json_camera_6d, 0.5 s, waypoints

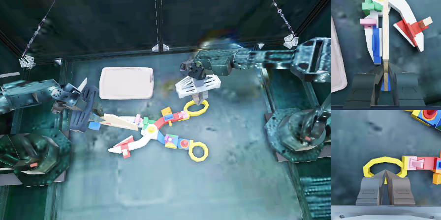R 122 -29 799, 7 56 82, -95 28 -11, 0. L -218 29 728, 34 40 85, -19 91 -36, 6. Camera 795, -1 -37 -93
{"right": {"position": [0.122, -0.029, 0.799], "rotation": [0.294, 0.777, -0.557, -0.954, 0.279, -0.114], "gripper": 0.000}, "left": {"position": [-0.218, 0.029, 0.728], "rotation": [0.923, 0.037, -0.384, -0.186, 0.915, -0.359], "gripper": 0.006}}

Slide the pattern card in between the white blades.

{"right": {"position": [0.122, -0.029, 0.799], "rotation": [0.293, 0.777, -0.557, -0.954, 0.279, -0.114], "gripper": 0.000}, "left": {"position": [-0.216, 0.029, 0.733], "rotation": [0.922, 0.026, -0.386, -0.177, 0.916, -0.360], "gripper": 0.000}}
